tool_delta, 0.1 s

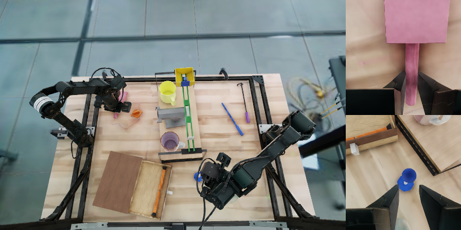R 123 892 121, -44 86 24, 48 0 88, 25. L -321 1021 473, 0 100 -1, 98 0 -19, 13. Camera 1036, -2 92 40, 100 2 0

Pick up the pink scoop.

R500500500500500500501 L500501493500500501487
